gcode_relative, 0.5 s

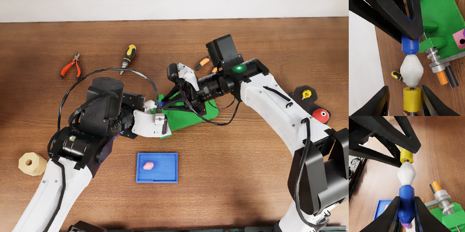R 331 49 212, -16 89 -42, 96 5 -26, 15. L 326 113 229, 62 -36 -70, -71 13 -70, 32. Camera 39 34 883, 36 0 -93, -2 -100 -1

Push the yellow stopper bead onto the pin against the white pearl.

T1 G91 G1 X0.0 Y0.0 Z0.0 A0.0 B0.0 C0.0 S0.0
T2 G91 G1 X-1.6 Y-1.3 Z-1.1 A0.0 B0.0 C0.0 S32.0
